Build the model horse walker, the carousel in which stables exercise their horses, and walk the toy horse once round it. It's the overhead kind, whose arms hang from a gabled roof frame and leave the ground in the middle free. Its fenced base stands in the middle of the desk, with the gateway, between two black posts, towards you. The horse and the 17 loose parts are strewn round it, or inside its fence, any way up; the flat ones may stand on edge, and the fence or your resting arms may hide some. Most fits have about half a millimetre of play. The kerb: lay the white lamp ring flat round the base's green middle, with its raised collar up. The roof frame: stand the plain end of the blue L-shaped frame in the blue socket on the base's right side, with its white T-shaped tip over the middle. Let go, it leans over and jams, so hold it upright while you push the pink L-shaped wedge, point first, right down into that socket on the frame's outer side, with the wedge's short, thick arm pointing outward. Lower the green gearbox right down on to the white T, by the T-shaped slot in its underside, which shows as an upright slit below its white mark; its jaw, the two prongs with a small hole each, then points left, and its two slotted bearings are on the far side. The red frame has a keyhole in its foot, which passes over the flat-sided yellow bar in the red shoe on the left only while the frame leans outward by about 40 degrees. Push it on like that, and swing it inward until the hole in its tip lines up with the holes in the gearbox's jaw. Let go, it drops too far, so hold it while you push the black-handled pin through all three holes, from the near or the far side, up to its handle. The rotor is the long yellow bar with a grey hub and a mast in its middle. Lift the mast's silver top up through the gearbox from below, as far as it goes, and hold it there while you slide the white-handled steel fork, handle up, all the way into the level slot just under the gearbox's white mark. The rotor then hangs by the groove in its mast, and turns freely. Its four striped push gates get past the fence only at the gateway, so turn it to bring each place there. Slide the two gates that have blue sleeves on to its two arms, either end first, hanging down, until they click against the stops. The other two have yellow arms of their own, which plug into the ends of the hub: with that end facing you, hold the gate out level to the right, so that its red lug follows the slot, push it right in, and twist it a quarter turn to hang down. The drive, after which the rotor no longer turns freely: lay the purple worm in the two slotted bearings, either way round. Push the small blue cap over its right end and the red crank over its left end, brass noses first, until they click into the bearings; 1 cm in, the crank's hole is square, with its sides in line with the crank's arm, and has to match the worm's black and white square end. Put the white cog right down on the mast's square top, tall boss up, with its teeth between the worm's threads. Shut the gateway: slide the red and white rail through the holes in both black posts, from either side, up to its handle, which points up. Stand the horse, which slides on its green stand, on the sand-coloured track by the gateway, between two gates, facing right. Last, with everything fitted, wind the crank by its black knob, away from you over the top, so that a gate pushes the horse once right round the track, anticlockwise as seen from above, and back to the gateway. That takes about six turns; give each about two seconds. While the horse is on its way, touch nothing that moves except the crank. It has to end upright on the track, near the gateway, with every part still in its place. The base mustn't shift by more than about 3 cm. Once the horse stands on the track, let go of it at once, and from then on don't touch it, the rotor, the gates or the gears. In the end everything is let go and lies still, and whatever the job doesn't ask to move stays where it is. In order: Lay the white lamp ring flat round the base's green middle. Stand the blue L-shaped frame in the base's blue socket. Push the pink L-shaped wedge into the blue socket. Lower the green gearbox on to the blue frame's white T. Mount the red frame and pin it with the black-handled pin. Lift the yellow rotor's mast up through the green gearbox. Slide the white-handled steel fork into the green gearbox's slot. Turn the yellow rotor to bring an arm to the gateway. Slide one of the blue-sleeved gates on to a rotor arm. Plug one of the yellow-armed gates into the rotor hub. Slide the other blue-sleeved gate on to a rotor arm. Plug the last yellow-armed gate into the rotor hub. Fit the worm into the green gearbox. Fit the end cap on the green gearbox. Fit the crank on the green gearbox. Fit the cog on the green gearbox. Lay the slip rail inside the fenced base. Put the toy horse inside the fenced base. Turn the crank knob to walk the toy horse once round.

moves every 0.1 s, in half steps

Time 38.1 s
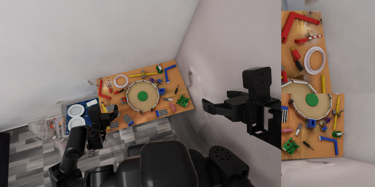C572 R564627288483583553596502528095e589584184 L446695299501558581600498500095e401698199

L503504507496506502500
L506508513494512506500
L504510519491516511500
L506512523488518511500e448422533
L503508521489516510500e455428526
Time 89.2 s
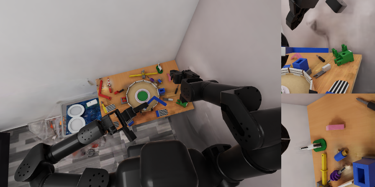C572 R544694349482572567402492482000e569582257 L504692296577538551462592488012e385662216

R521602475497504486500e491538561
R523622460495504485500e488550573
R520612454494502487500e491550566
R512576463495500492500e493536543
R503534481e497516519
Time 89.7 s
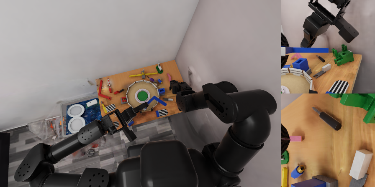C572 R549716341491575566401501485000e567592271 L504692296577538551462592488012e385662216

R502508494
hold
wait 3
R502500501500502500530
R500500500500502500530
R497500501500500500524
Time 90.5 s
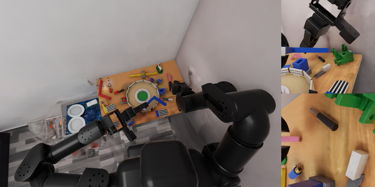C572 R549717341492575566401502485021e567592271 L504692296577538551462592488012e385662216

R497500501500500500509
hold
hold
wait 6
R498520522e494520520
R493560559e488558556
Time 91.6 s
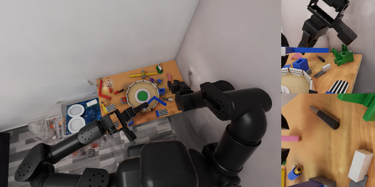C572 R548720345492575566401502485029e566594273 L504692296577538551462592488012e385662216

R492572564e487570561
R497542531e494540532
R499510509
hold
hold
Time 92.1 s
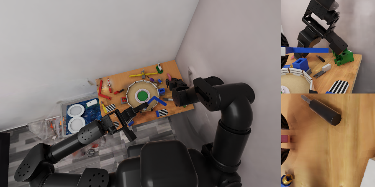C572 R547727351492575566401502485029e565602280 L504692296577538551462592488012e385662216

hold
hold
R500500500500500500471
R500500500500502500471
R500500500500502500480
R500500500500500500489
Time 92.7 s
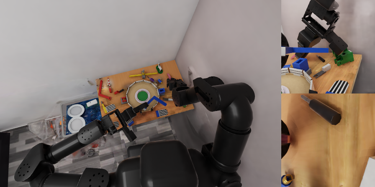C572 R547727351492575566401502486012e565603280 L504692296577538551462592488012e385662216

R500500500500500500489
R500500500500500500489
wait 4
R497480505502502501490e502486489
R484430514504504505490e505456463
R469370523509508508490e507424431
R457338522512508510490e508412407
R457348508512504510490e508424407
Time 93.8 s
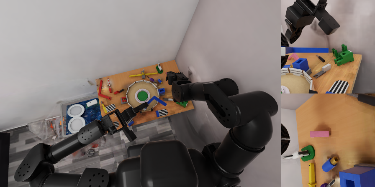C572 R541703354492571569400497491000e566589268 L504692296577538551462592488012e385662216

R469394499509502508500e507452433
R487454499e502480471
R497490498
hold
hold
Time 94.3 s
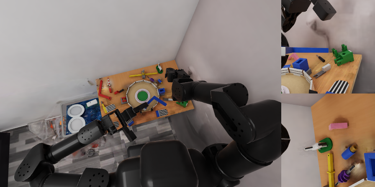C572 R539694353490569571400494492000e567584261 L504692296577538551462592488012e385662216

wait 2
R503506499e498502503
R510524499502500497500e498512518
R522552492504500493500e499524535
R526574481505500492500e499536549
R527584470504500493500e499544557
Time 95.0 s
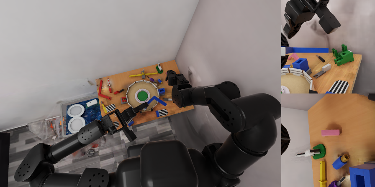C572 R542703352493565575400499491000e566589267 L504692296577538551462592488012e385662216

R522584462503500495500e499550557
R519576455502500497500e499552554
R513564454503500499500e500548545
R509548460e501540536
R507532471e501524520
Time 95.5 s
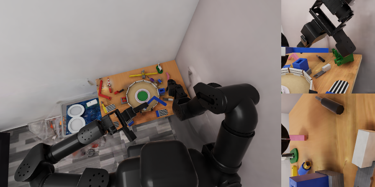C572 R545717343493562578400501491000e566600278 L504692296577538551462592488012e385662216

R505514489e502510508
R502504497
hold
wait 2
R500502500500500500530
R500502500500498500530
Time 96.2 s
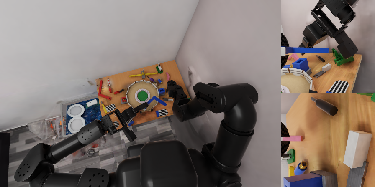C572 R545718342493563578400501491013e566601279 L504692296577538551462592488012e385662216

R501502498500500500524
R503502499500500500509
hold
hold
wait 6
R499506513e495508504
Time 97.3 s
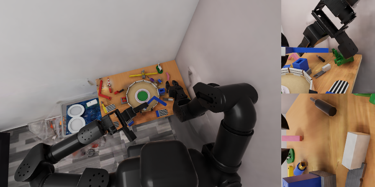C572 R545718343493563578400501490029e566601280 L504692296577538551462592488012e385662216

R498520537e486520515
R499524542e483524515
R499514523e490514508
R500504504
hold
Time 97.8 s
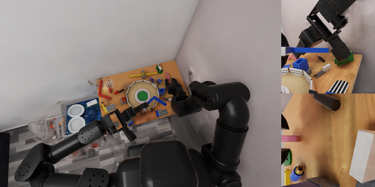C572 R545722348493563578400501490029e564605282 L504692296577538551462592488012e385662216

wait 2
R500510512e498510506
R497528534e497528519
R497532541e498534522
R498518522e498520511
R498504506
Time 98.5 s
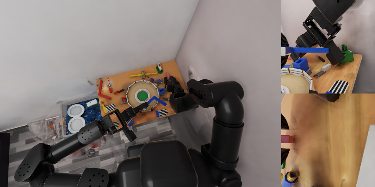C572 R545726354493563578400501491029e563609285 L504692296577538551462592488012e385662216

hold
hold
hold
R499500502500500500471
R500500500500500500471
R500500500500500500480
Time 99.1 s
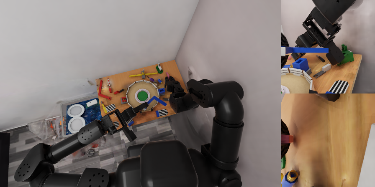C572 R544726354493563578400501490012e563609284 L504692296577538551462592488012e385662216

R500502500500500500489
R500502500500500500489
R500500500500500500489
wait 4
R500482500e504482491
R500450500e511454472
R501436503e514446464
R500460504e507468478
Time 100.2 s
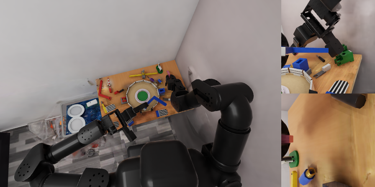C572 R545719354493563578400501490012e565603280 L504692296577538551462592488012e385662216

R500488500
hold
hold
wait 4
R503484502499502502490e502486489
R510446499500510507490e507456464
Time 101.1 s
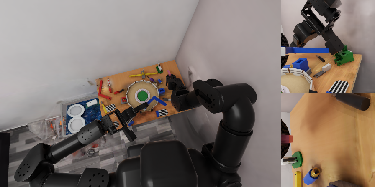C572 R546715354494563577400500493012e565599277 L504692296577538551462592488012e385662216

R513404491500518514490e510428433
R506388480501520520490e513416410
R499394476503516521490e513428410
R497430479502510516490e509454434
R498468492501504506490e504480472
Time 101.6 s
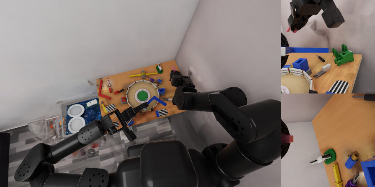C572 R547694350496562578401485507012e567584261 L504692296577538551462592488012e385662216

R498494496
hold
hold
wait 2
L501498503506504502490
L503498507511508505490
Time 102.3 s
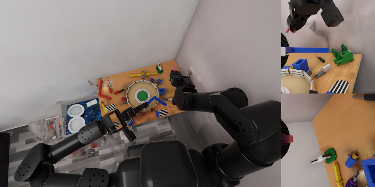C572 R547694349496562578401485507012e567584260 L504692296578538550461592491012e386663217

L505496515516512508490
L508492517520516510490
L506490523523518512490
L506490523526520512490
L507490526526520512490
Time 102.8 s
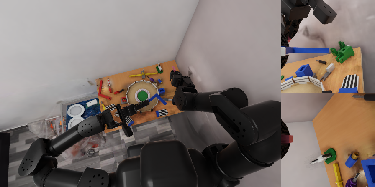C572 R547694349496562578401485507012e567584260 L506691300581537545452586516012e387664223

L508492524526518512490
L508490524526518512490
L508490522525520514490
L507488526526520512490
L507488526526520512490
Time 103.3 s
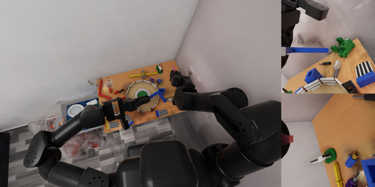C572 R547694349496562578401485507012e567584260 L508689305585537538448573544012e390664231

L508490524525520514490
L509488523526520512490
L509488523526520512490
L506490523526520512490
L508490524526520512490
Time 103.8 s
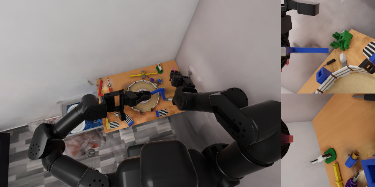C572 R547694349496562578401485507012e567584260 L510687311587539530451554569012e394662240

L509490523525518514490
L510488521525520514490
L509490520526520512490
L505494515515510507490
L505496510513510506490
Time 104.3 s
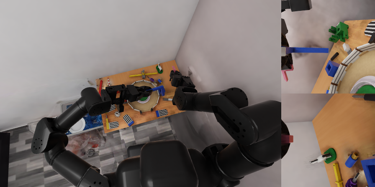C572 R547694349496562578401485507012e567584260 L511686315587542526458535583012e397660246

L506496513516514508490
L507494512515512507490
L507494512515512507490
L507496512513512509490
L507496512513510509490
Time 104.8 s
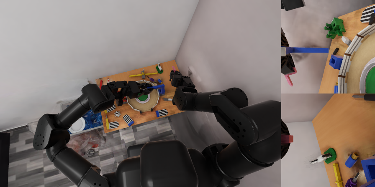C572 R547694349496562578401485507012e567584260 L512685318586546522466519592012e400658250

L506496509511508505490
L505498508509508504490
L505498508509508504490
L506496509509508504490
L506496506508508505490
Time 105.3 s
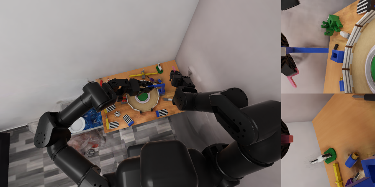C572 R547694349496562578401485507012e567584260 L513684320586548520473509596012e401657252

L506496506507506504490
L504498505507506504490
L502502504506504502490
L505504503504504500490
L504508500
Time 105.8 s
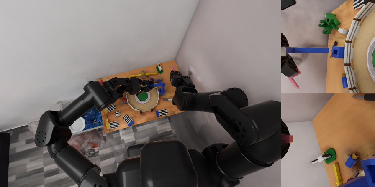C572 R547694349496562578401485507012e567584260 L514684322585549519476503597012e402656253

L503506502503502502490
L503506502503504502490
L504506500503504502490
L503506502503504502490
L503504502
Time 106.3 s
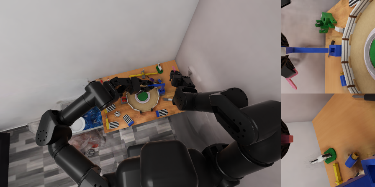C572 R547694349496562578401485507012e567584260 L514686322585550518479500598012e402656254

L503502502
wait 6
L501502498
L501506498
L501508498
L501508498
